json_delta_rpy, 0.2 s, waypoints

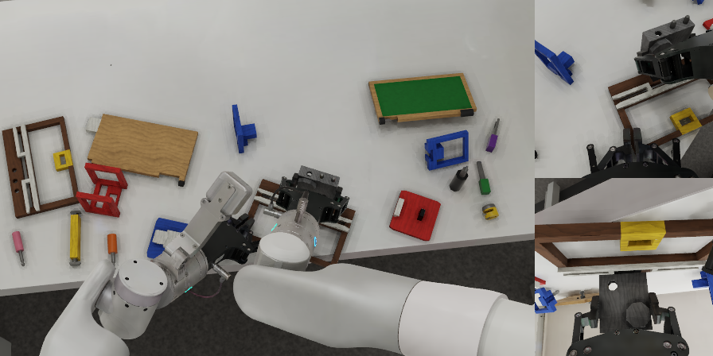R 587 -27 51, 65 -31 -69, 43 90 0, 58. L 558 80 21, 54 -56 -63, -72 -69 0, 4. Camera 193 89 1060, 38 -5 -92, -12 -99 0

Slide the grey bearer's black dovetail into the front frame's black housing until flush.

{"right": {"position": {"x": -5.8, "y": 5.1, "z": -0.7}, "rotation": {"roll": 0.2, "pitch": 0.2, "yaw": 0.4}, "grip": 0.23}, "left": {"position": {"x": -2.8, "y": 1.0, "z": -4.9}, "rotation": {"roll": 0.5, "pitch": 0.6, "yaw": 0.0}}}
